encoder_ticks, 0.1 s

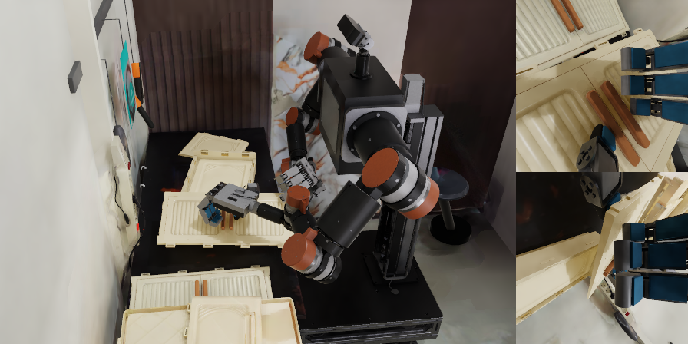R joints 120 -91 -13 64 -128 -56 -70, 244 42 146, 82 12 -56, -47 -42 -78, 0, tips -98 -70 133, -89 -95 125, -49 -85 86, -25 -100 81. L joints -132 -74 -9 101 50 -47 93, 452 106 149, 16 -7 -98, 99 -4 16, 21, tips -100 65 136, -100 116 135, -60 109 119, -32 119 108. Camera 501 1559 1322, -9 -82 -56, -99 11 0
3414,1007,1901,2779,596,1416,1249,0,-98,-70,133,-89,-95,125,-49,-85,86,-25,-100,81,550,1210,1945,3201,2614,1516,3111,21,-100,65,136,-100,116,135,-60,109,119,-32,119,108

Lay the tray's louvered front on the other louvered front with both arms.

3438,1004,1901,2789,604,1450,1260,0,-98,-69,133,-89,-96,126,-49,-84,85,-25,-100,81,549,1228,1962,3209,2637,1489,3072,20,-100,66,136,-100,116,136,-60,109,119,-32,119,108
